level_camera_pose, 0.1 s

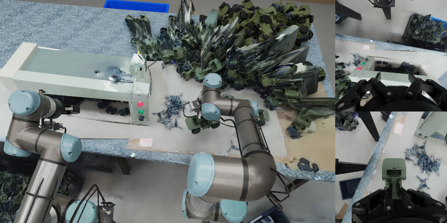R 190 1107 667, 0 100 0, -30 0 95, 18. L -420 854 549, -2 89 46, -100 0 -4, 88. Camera 1269, 0 84 54, 100 0 0
R547777417500600500470500595018 L395713387498589546400500496088

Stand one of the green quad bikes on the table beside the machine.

R547776417500600500469500595000
